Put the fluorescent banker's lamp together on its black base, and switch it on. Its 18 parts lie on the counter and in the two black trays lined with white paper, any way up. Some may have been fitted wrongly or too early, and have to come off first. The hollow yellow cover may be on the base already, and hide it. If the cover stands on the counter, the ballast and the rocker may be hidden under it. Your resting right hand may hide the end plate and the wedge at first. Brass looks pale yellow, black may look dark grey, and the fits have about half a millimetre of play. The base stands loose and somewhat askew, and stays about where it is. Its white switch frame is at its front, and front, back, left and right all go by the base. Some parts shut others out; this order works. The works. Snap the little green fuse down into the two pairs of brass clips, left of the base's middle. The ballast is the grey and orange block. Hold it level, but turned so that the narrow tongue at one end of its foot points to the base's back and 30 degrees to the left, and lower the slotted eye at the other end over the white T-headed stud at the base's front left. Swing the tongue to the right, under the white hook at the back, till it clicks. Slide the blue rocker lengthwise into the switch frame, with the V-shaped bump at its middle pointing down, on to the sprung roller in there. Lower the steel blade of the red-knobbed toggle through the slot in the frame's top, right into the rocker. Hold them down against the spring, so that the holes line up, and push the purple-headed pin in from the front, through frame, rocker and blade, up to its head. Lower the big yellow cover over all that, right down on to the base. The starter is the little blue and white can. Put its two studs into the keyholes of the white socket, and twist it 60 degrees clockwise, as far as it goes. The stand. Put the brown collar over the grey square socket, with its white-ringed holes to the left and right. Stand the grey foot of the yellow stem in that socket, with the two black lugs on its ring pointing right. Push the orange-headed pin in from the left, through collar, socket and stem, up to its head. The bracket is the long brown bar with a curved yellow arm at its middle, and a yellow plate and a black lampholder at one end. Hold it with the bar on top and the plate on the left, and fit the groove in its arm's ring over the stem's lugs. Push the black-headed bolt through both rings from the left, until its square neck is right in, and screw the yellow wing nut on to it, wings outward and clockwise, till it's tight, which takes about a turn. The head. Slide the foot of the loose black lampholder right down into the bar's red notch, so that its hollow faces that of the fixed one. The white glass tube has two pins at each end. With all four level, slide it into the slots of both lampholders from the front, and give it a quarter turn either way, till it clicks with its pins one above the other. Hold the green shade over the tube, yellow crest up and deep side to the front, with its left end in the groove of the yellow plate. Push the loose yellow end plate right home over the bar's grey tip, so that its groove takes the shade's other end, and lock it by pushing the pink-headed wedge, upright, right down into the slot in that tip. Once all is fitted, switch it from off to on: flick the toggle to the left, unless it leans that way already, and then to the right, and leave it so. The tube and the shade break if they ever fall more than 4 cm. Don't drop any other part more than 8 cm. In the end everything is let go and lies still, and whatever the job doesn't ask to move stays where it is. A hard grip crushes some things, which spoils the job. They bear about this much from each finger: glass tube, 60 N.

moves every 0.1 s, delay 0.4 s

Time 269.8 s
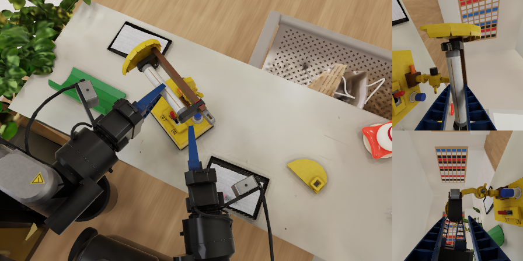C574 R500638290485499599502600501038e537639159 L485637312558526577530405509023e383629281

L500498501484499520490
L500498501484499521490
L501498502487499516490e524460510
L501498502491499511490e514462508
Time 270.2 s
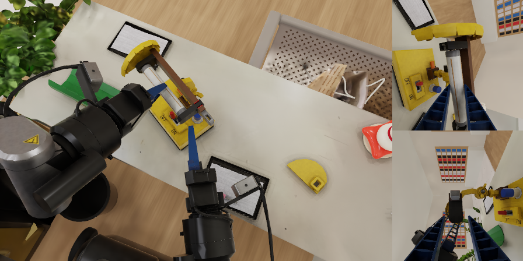C574 R500638290485499599502600501038e537639159 L485637312545559567556423530023e395618288

L499498503496499506490
L498499503
L498500502
L498500502
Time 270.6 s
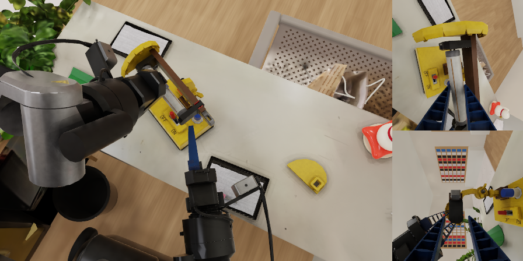C574 R500638290485499599502600501038e537639159 L485637311529580553571445544023e406607292

L498500502
L498500502
L498500502
L499500502
hold
L499500501501500501514
L499500500501500501512
L500500500500500500510
hold
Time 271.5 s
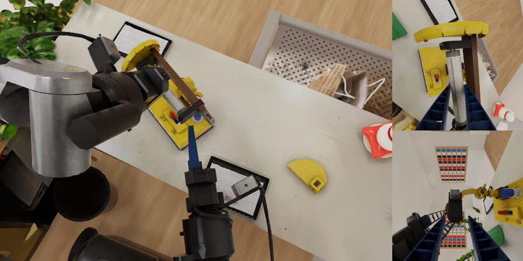C574 R500638290485499599502600501038e537639159 L485637312527581552572447545023e407603293

hold
hold
hold
hold
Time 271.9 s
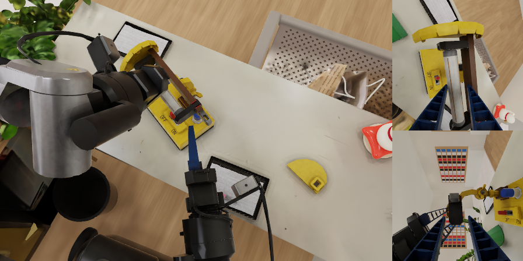C574 R500638290485499599502600501038e537639159 L485637312527580553572447544033e407603293

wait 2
L499502499
L497504498
L497503499500500500467e494493502
L499502500500500500467e495491502
L500499501501500500478
L500499500501500500478
L500499500501500500479
hold
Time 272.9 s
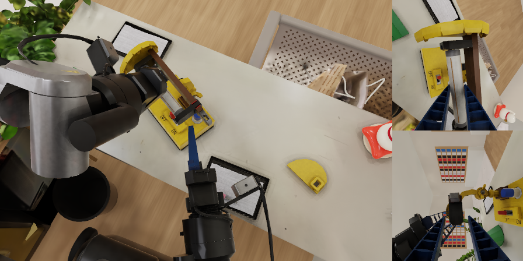C574 R500638290485499599502600501038e537639159 L484638312527581552572447545023e405602293

hold
hold
hold
L499500500499500501490
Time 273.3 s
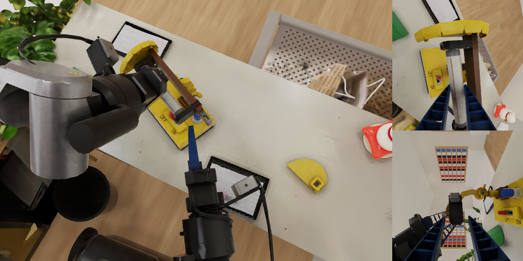C574 R500638290485499599502600501038e537639159 L484638312527580553572447545023e405601293

L499500499498500502490
L499500499498500503490e500482502
L500500499498500503490e499477503
L499499500498500503490
L499500500498500502490
hold
Le498490501
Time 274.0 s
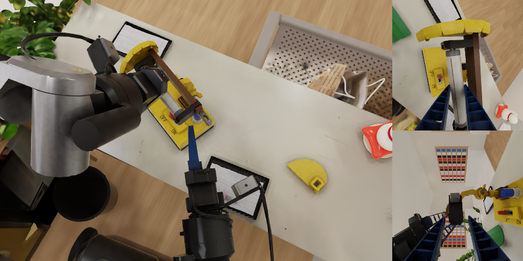C574 R500638290485499599502600501038e537639159 L484638311524583551574450546023e406598293

Le498490501
hold
hold
hold
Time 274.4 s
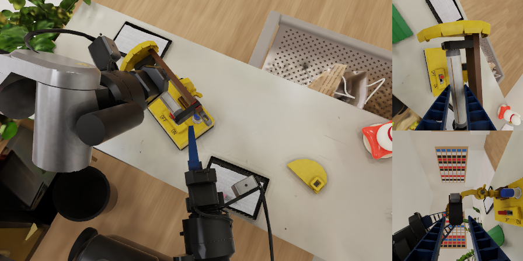C574 R500638290485499599502600501038e537639159 L484638311523584550574452547023e406594294

L500500500500500500514
L500500500500500500512
L500500500500500500510
hold
hold
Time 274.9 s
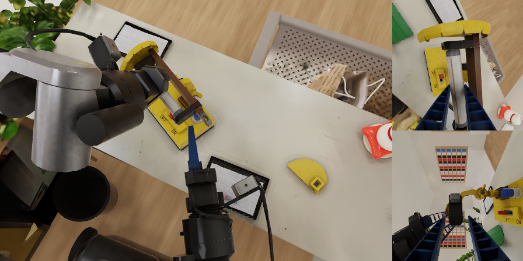C574 R500638290485499599502600501038e537639159 L484638311523584550574452546023e405593294

hold
hold
hold
hold
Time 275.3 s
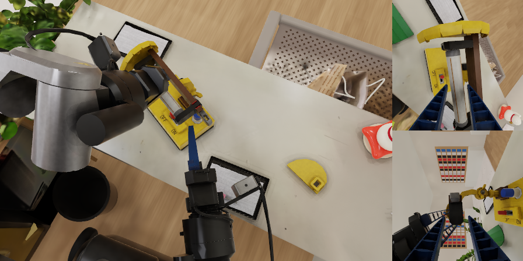C574 R500638290485499599502600501038e536639159 L484638311523584550574452546033e405592294

hold
R489501494502498496478 L497489494
R479502488504495491478 L494479487
R464506485506491485487 L495471488503508502500
R454509485508488479500 L495472491506516505500e487465499
R444515492511484473500 L495471496511526508500e478461498
R438518500513482469500 L495469500515535511500
R439522509514480467500 L496469500516539512500
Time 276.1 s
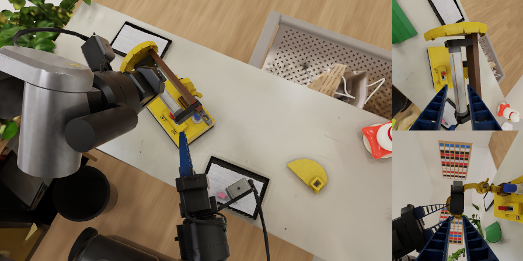C574 R491638286477495597516598508018e533641157 L482631307523584549577453543033e403587294

R440524513515478467500 L496468500516539511500
R448529518515478466500e532500572 L496468500515539511500
R453532522515478465500e534488585 L496468500515539512500
R464534528515478466500 L497470500514536511500
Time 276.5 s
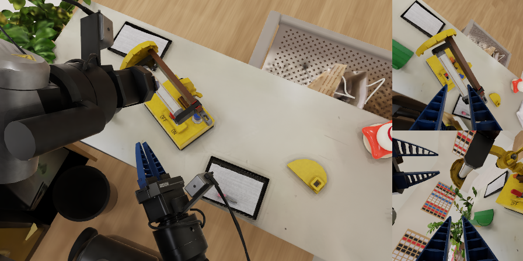C574 R468646285452494587550580533018e532644166 L480620306535579550593464493033e395577293

R472535532514478467500 L497472500513534509500
R485530538512482472500e483502551 L498479501509524506500
R493525540511485477500e472509538 L498486502506514504500
R503518537506493486500 L499494500503507502500
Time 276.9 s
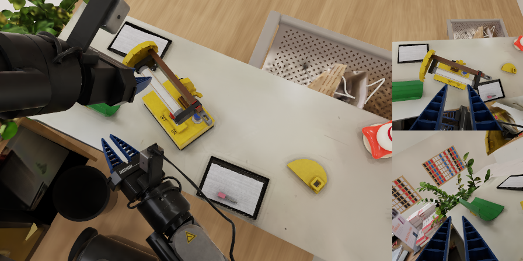C574 R449660292427507568564540565018e540644192 L479608305548577543576488437033e386572291

R503509527504495491500 L500497500
R500502513502497496500
R500499505
hold
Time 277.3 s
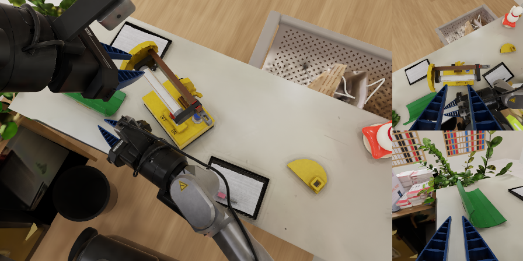C574 R445671306419524553557509582018e537642211 L478602305552576538558500419033e383570290

hold
hold
R493504505
R487509509
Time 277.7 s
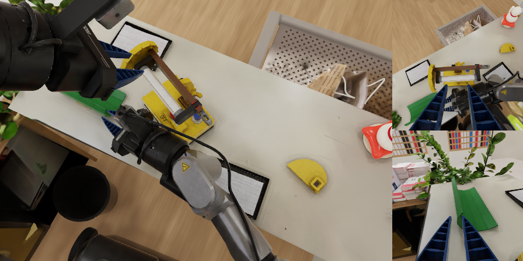C574 R445672309419527552555506583018e534642217 L478602305553576538558500419033e383570290

R485509508
R488508507
R493505503
R497501501
R499500500500499500482
R499500500500499499482
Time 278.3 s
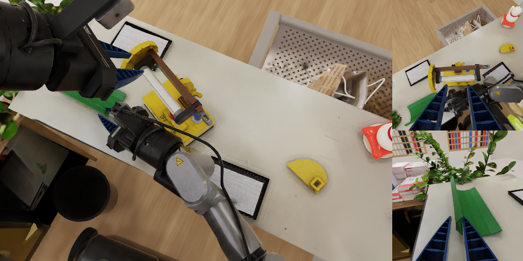C574 R441676312419526552555506583018e530643219 L478602306553576538558500419033e383570290

R500499501501500500493
hold
hold
hold
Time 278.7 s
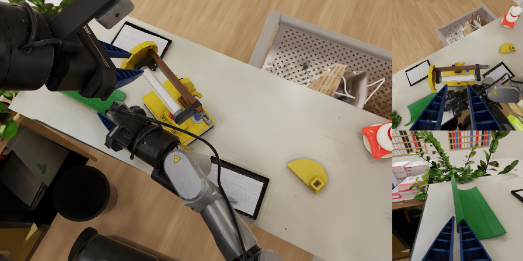C574 R440676313418527551554506584003e528644219 L478602306553576538558500419033e383570290

hold
hold
hold
hold
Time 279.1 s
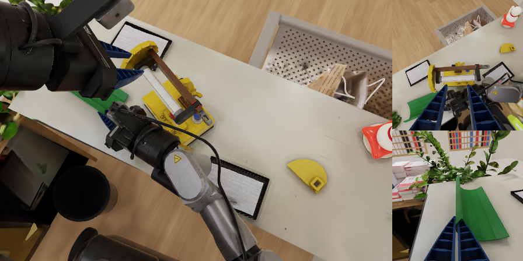C574 R440676313418526551554505584003e529643219 L478602306553576538558500419033e383570290

R497493496
R495487493
R492487488
R492489486
R494494490
R498499496
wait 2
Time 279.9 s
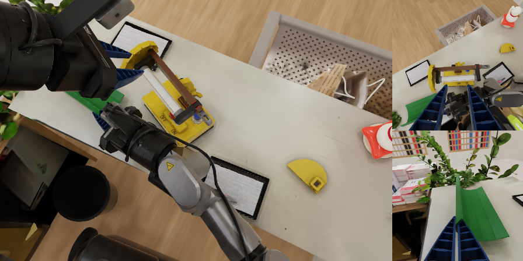C574 R437671309418526552555506583003e532642219 L478602306553576538558500419033e383570290

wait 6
R503491492495501501498
R505481485491502503498
R509470478487502506498
R507478483489501505498
R511472481486502505498
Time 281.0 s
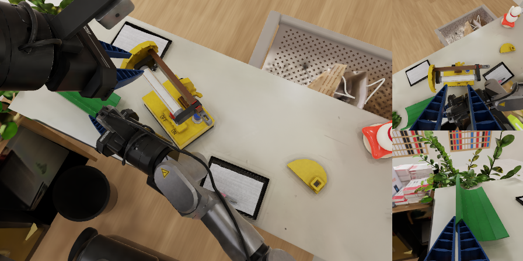C574 R437670307419527552556510582003e536639219 L478602305553576538558500419033e383570290

R521464474474506511498
R531456471468509515498e526483475
R536459473465510516498e526480475
R537458477465510517498
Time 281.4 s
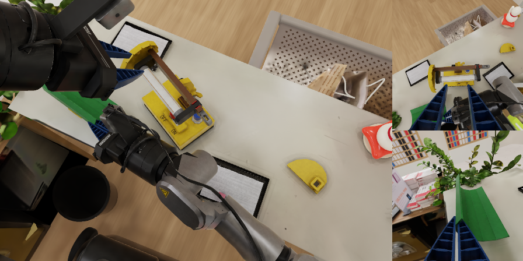C574 R441661298418532548556531576003e545632217 L478602305553576538558500419033e383570290

R539459482465510517498 L499501498495492500489
R539459486465511517498 L497502497490485500489
R540458490465511518498 L496504494483475500493
R540458493466510519498e511482482 L495505493477467499500
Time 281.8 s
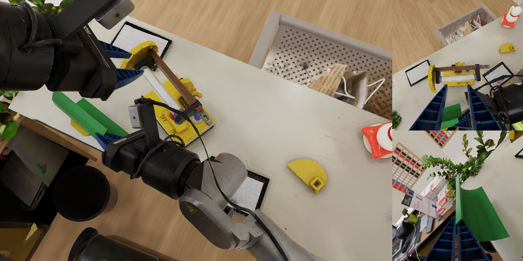C574 R454643287416535541551576540003e555623209 L478602305553576538558500419033e384570290

R543460499466510520498e508486487 L496505492475464499500
R543460502466510521498 L495505492475463499500
R542465507468508520498 L495505491475463499500
R540469509470506519498 L495505491475463499500e508489496
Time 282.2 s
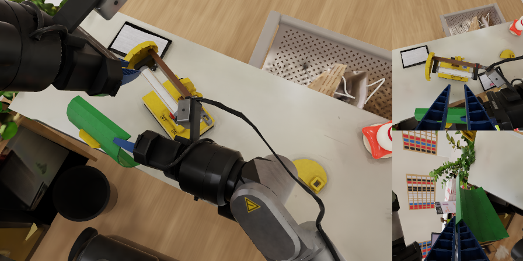C574 R469627281412533534530594487003e562613202 L477604303541584534582482446023e389568290

R535482515476505516498e502487509 L495505492475463499500e504489496
R532494519481503513498e500490514 L494504494475462499500
R524505516486501509498 L494504493475462499500
R516505515490501507498 L494505492475463499500
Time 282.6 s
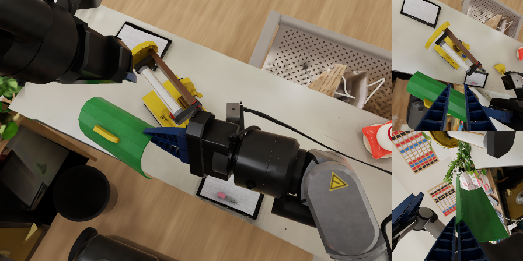C574 R485613282407522530500580440003e564608200 L475606299528594519595470506023e394566290

R507502508495500504498 L494506493476466500500
R502499503e502488502 L495505494478468499500
R499498500e504484499 L497504496484476499500e487500499
L497503498489485500500e489497498
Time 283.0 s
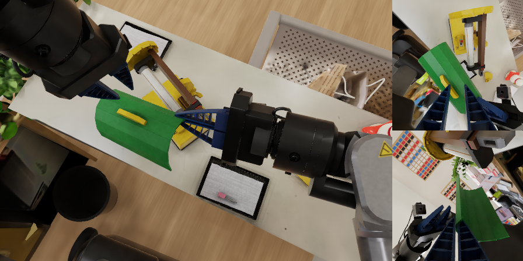C574 R495613289406516529488565425003e564605204 L473608295526597498575481564023e394565290

L497501500495493500500
L499499502
hold
hold
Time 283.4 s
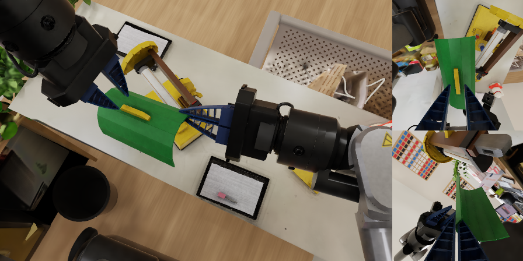C574 R496613290405515529487564424003e564603206 L472610292530594484548500588023e390567290

hold
hold
hold
hold
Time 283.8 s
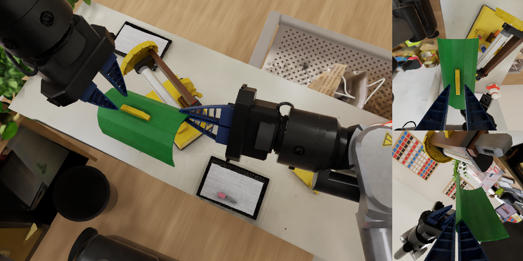C574 R496613290405515528487564424003e564603206 L472610293531594484546500589023e389566290

L502508498
L504516497500499500500
L503519497
L503517497
L502510498
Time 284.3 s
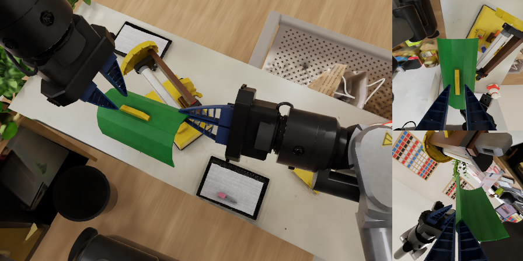C574 R496613290405515528487564424003e564603206 L472610293531594484546500589023e389567290

L500505498
L500501499501500500478
L500501500500500500478
L499500501500500500490
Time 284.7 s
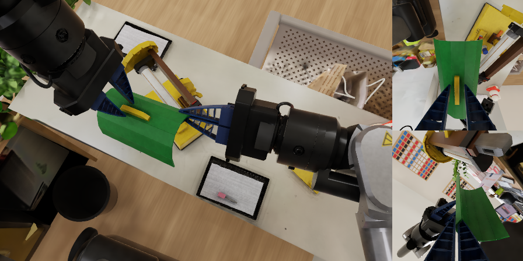C574 R496613290405515528487564424003e564603206 L474616292531594484545500589023e389568291

L499500500500500500493
L499501500500500500493
L499501500500500500493
hold
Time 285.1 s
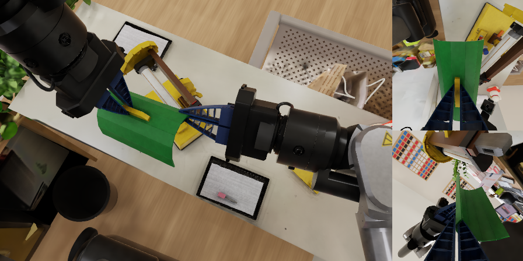C574 R496612290405515528487564424003e564603206 L474616292531594484545500589008e389569291

hold
hold
hold
R500500500500501500514
R500500500500501500513
R500500500500500500510
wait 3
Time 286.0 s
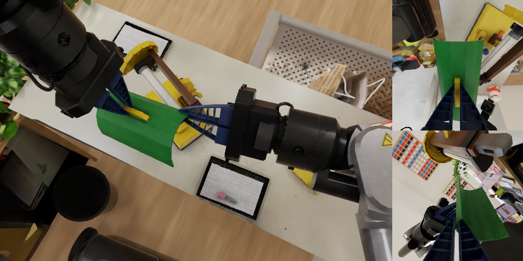C574 R496612290406515529487564424014e564602206 L473617292531594484545500589008e388569291

R509499496
R519498493
R523496495
R520496496
R511498497e502489497
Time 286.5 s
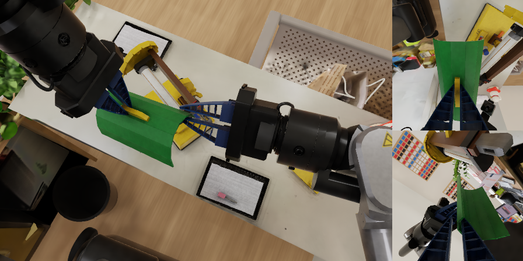C574 R496612289405515528487564424014e564602205 L473617292531594484545500589008e388569291

R505499499e502490498
hold
hold
hold
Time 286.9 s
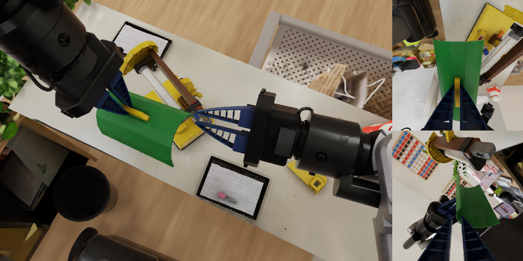C574 R504611287405514529487564425014e565601204 L473617292531594484545500589008e388569291

hold
L503503499504506504493
L506507499508513508493
L513510509511518511493
L518511521512519512493
L523510534511517512493
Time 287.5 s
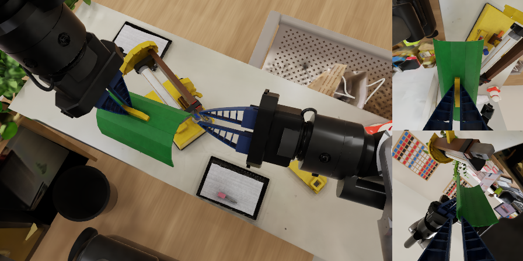C574 R504611287405515529487564424014e565599203 L474617292529595485548499588008e392569290

L525508543510515511493
L519506535506509507493
L512504523504505504493
L504501512502502502493
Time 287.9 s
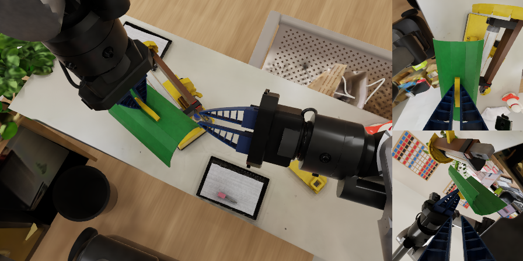C574 R504611287405515529487564424014e565599203 L481622300510599496571495571008e409567289

L501500502
hold
hold
hold
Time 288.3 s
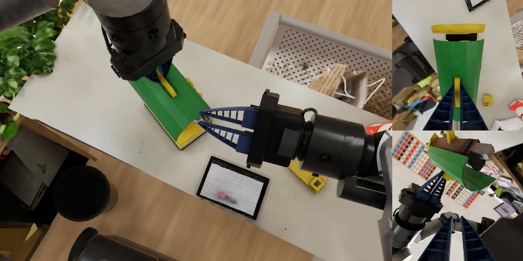C574 R504611287405515529487564424014e565599203 L486623311503600502578496563008e425568284

L497507500
L495514501499500500493
L495512502
L497505502
L500500501
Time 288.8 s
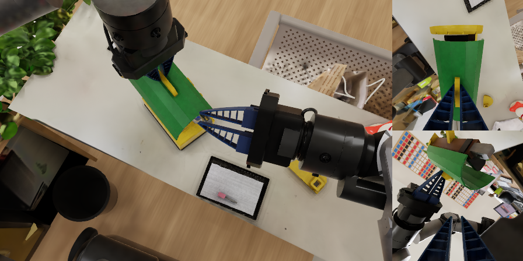C574 R504611287405515529487564424014e565599203 L486624311503600503578496562008e425568284

hold
L499501503
L497501505
L496501506
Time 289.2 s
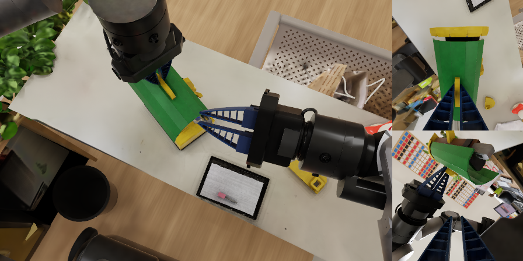C574 R504611287405515529487564424014e565599203 L485627311503600502578497563008e424569285

L495501507
L495501506
L495500506e500495498
L497500504e501495498
L498499503
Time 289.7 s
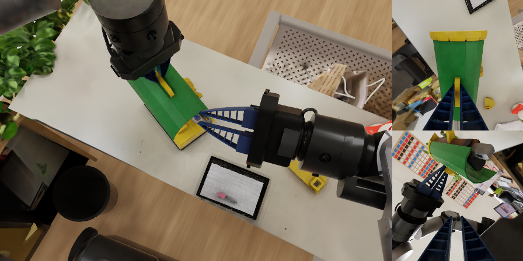C574 R504611287405515529487564424014e565599203 L484627313503600502578497562008e423569285

hold
hold
R508508498505498493528
R517516496510497487528
